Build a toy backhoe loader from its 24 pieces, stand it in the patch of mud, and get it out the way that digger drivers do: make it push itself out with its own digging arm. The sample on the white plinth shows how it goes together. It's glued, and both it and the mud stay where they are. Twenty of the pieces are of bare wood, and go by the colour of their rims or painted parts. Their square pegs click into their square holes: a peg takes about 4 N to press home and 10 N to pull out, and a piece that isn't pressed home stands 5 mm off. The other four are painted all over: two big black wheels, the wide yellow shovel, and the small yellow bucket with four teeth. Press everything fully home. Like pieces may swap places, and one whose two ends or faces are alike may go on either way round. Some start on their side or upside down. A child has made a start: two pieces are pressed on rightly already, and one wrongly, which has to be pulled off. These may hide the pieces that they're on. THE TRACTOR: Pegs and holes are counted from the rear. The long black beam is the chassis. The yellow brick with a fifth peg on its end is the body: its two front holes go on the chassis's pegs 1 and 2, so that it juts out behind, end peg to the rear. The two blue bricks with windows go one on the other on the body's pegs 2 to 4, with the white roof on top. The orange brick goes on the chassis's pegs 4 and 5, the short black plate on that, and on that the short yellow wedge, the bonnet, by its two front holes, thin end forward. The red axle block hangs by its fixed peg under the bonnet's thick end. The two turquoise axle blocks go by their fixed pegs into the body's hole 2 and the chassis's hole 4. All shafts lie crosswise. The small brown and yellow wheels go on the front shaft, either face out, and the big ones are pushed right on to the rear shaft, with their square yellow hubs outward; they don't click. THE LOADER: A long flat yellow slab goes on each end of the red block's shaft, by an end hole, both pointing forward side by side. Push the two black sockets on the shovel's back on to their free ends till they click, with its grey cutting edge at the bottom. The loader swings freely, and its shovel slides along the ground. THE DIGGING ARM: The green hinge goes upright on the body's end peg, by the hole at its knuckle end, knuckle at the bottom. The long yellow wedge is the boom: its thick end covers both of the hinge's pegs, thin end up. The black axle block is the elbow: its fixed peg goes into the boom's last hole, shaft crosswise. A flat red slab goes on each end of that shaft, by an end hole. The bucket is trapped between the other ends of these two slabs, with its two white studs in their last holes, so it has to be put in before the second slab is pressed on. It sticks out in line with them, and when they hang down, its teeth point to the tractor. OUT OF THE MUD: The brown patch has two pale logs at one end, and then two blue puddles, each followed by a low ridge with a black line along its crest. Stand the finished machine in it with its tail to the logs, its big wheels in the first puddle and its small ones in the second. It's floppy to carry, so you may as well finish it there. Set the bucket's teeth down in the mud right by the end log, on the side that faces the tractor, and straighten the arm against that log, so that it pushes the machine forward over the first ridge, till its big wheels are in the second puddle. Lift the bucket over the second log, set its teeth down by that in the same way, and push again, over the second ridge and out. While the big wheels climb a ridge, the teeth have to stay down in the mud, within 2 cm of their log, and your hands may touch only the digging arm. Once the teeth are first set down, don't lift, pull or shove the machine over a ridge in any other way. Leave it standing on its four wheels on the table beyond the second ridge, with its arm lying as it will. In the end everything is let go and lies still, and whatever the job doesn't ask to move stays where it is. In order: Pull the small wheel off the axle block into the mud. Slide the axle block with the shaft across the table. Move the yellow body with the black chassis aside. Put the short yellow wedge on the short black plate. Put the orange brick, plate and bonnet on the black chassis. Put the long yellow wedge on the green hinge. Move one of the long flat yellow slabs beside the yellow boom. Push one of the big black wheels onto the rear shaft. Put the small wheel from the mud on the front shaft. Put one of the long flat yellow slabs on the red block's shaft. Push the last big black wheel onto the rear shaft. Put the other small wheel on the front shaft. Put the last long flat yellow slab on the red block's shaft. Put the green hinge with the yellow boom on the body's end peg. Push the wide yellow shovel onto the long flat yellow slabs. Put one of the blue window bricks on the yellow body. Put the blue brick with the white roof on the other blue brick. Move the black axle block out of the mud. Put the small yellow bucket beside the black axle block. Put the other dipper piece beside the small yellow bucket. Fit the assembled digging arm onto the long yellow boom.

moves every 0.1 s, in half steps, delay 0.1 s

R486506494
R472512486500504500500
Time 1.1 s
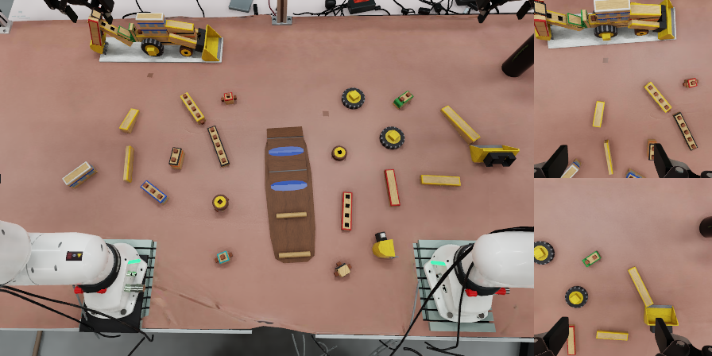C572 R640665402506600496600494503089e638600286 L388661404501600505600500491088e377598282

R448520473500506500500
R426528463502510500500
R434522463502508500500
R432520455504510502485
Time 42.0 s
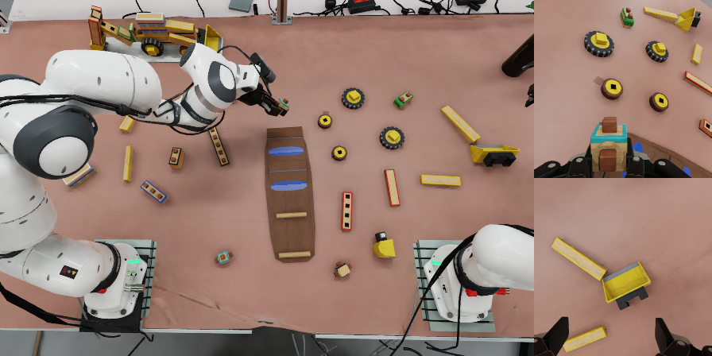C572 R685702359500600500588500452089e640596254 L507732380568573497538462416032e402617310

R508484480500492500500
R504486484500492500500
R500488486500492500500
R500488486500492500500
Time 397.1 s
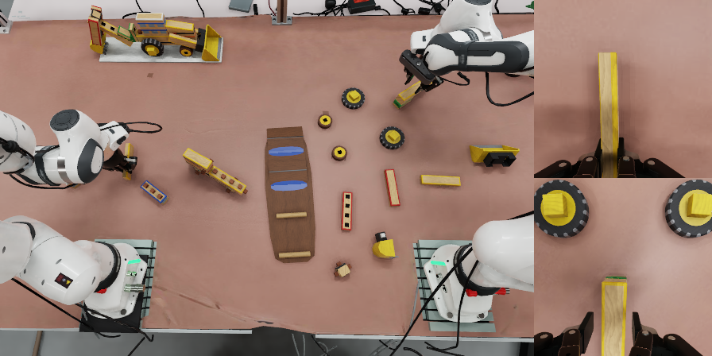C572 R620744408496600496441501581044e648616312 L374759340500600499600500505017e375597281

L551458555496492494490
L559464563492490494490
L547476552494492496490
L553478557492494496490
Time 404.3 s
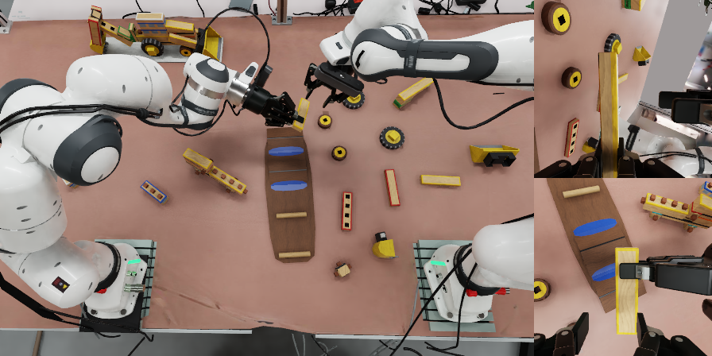C572 R531710375464592484411472536054e633609303 L521717361588533466541411520016e410620308

R476488510494498512500 L498496498
R482492506496498508500 L496494496
R490496502496498506500 L494494496
R496498496 L494496496
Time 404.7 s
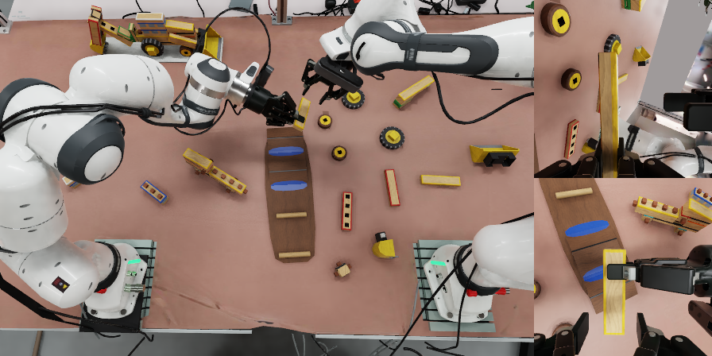C572 R528708377459590482412467535054e634610306 L522718362588533466541411520016e411621309

R500498494 L494496496
R504496494 L494496496
R506496494 L494496496
R506496496 L494496496
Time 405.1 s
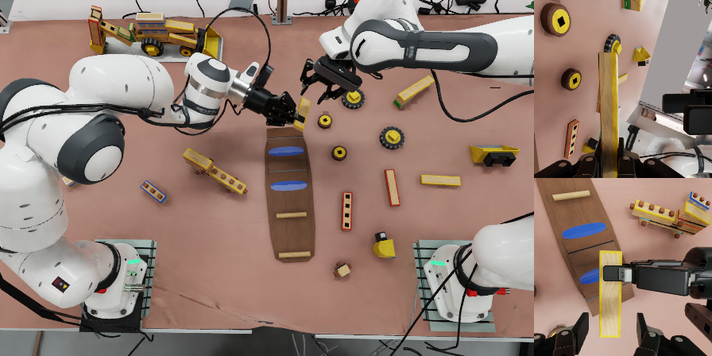C572 R527708377458589481413466535054e634611307 L522718362588533466541411520016e411621309

R508498498 L494496494
R508498500 L494498494
R508498500 L494500494
R508498500 L496502494
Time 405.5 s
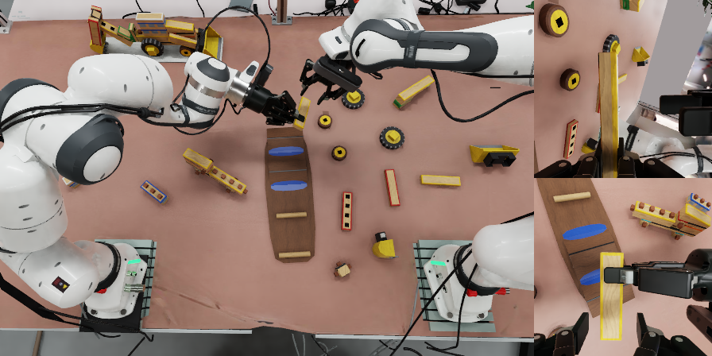C572 R527708377458589480413466535054e634611307 L521717362588533466541411519016e411620308

R508498500 L496504494
R506498500 L498502496
R506500498
R504500498
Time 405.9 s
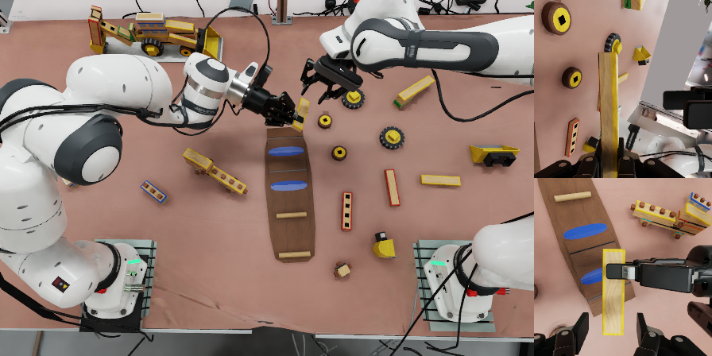C572 R527708377458589481413467535054e634611307 L521717361588533465541411519016e410620308

hold
R502502498
R502504498
R502504498
R500504498
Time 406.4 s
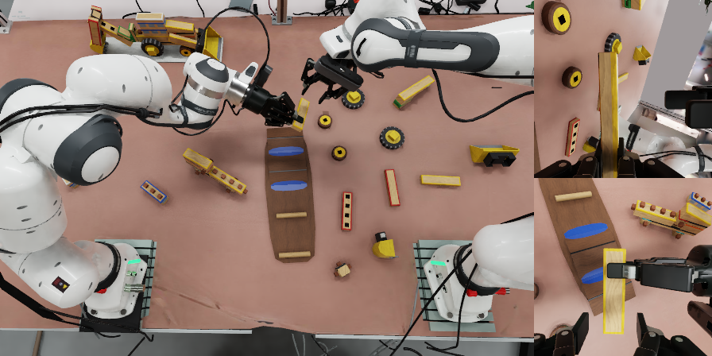C572 R528707377459589481412467535054e634611306 L521717361588533465541411519016e410620308

hold
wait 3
R496508500
R494516500
R486532498
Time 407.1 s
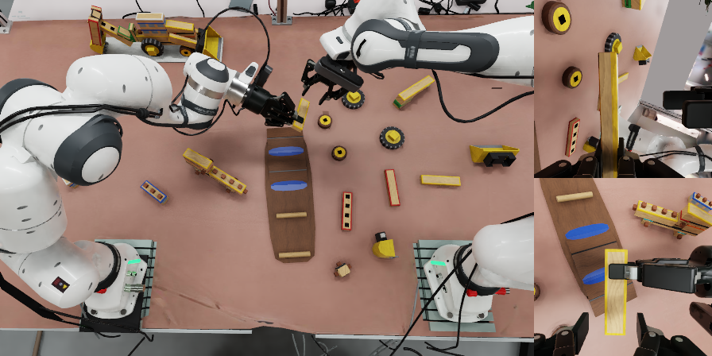C572 R528708376459589481412467535054e634611306 L521717361588533465541411519016e410620308

R480546498
R474556498
R470558498
R468554500
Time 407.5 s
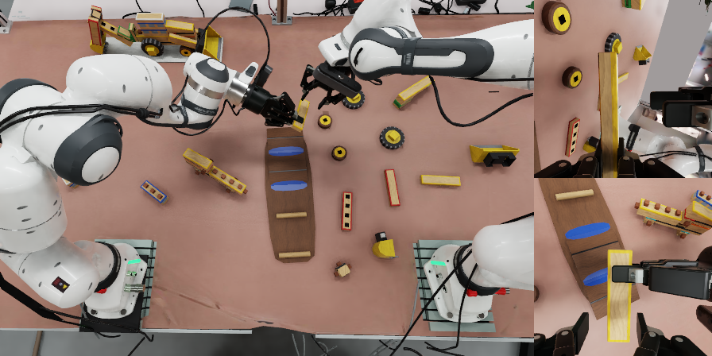C572 R527712375459589481412467535054e633611307 L521717361588533465541411519016e410620308

R470548504
R474542508
R476540510
R480536510
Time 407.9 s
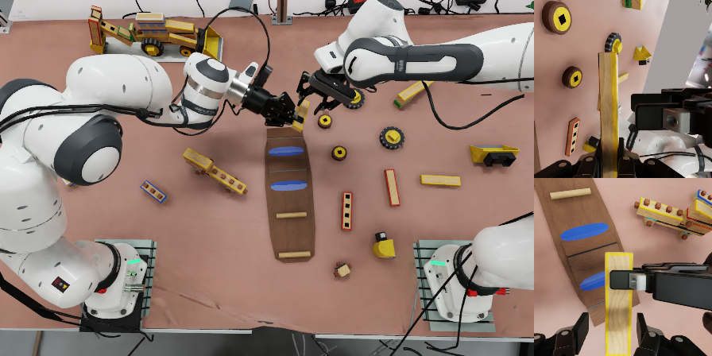C572 R525717373458589480413467536054e632613309 L521717361588533465541411519016e410620308

R480536510
R480534508
R480534508
R482532508
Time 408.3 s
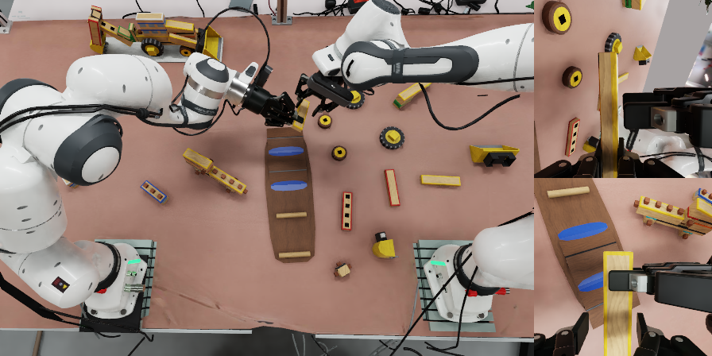C572 R524719373458589480413467536054e632614310 L521717361588533465541411519016e410620308

R484528510
R486524510
R486522512
R486522512
